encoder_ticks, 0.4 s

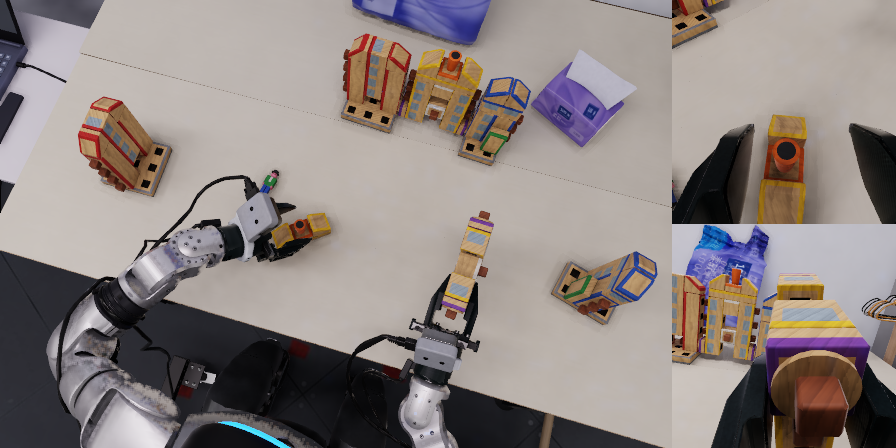R joints -3 -40 36 -26 13 -6 -41, 319 -124 160, 97 9 21, 5 -98 19, 31. L joints -12 53 -9 -22 -48 40 -17, 318 130 94, 67 -57 -48, -63 -77 4, 54. Camera 137 -22 857, 26 12 -96, 43 -90 0
2011,1588,2457,1756,2199,1984,1578,31,1912,2645,1947,1803,1506,2500,1854,54

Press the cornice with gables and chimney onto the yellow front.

2011,1588,2457,1756,2199,1984,1577,0,1977,2683,1964,1832,1555,2409,1772,55
